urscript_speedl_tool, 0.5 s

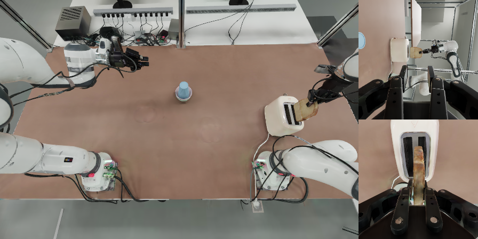R 667 645 319, -3 96 -26, 100 0 -9, 18. L -174 564 527, 99 12 1, 12 -99 1, 29. Camera 932, -1 94 35, 100 1 0

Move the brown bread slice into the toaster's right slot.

speedl(in_tool([0.007, 0.005, 0.025, 0.00, 0.00, 0.00]), a=5) # right
rq_move(203) # right
speedl(in_tool([0.000, 0.000, 0.000, 0.00, 0.00, 0.00]), a=5) # left
rq_move(166) # left
